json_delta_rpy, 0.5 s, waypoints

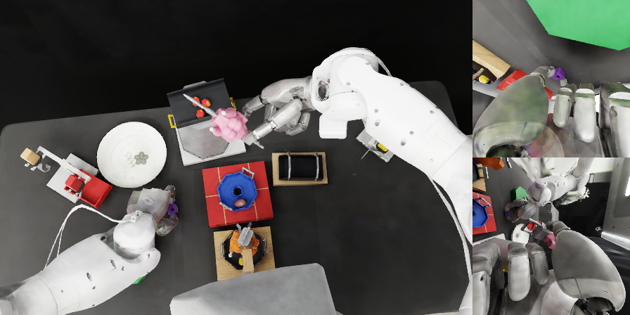R 480 -45 299, -54 76 -37, -66 -11 74, 30, tips -42 -76 198, -40 -115 198, -19 -77 100, 0 -79 94, 19 -84 81. L 428 143 11, 2 -16 -99, 100 9 0, 20, tips -41 84 194, -40 113 196, -17 76 101, 2 78 95, 21 81 85. Camera 181 25 1073, 32 -5 -95, -16 -99 0

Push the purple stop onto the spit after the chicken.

{"right": {"position": {"x": 0.2, "y": -0.1, "z": -0.2}, "rotation": {"roll": -0.1, "pitch": 0.0, "yaw": 0.0}, "grip": 0.16, "thumb": {"thumb_x": -0.2, "thumb_y": 0.5, "thumb_z": 0.2}, "index": {"index_x": 0.2, "index_y": 0.5, "index_z": -0.1}}, "left": {"position": {"x": -0.3, "y": -0.5, "z": 29.2}, "rotation": {"roll": 0.0, "pitch": -0.1, "yaw": 0.0}, "grip": 0.05, "thumb": {"thumb_x": -0.2, "thumb_y": -0.3, "thumb_z": 0.2}, "index": {"index_x": 0.1, "index_y": -0.3, "index_z": -0.1}, "ring": {"ring_x": 0.0, "ring_y": 0.0, "ring_z": 0.1}}}
